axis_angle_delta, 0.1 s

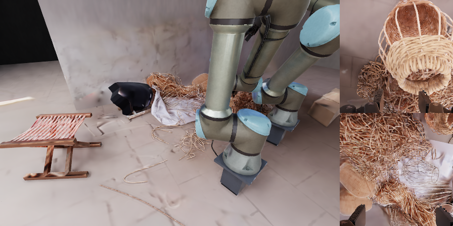R 375 -312 561, 48 1 -88, 0 100 1, 88. L 277 -91 280, 1 -65 -76, 100 1 0, 47. Camera -160 794 670, 65 -57 -50, -66 -75 0

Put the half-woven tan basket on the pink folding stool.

left position: 0.2 -0.6 -1.4; rotation: 1.00 -0.01 0.00 0.6; gripper: 4.2
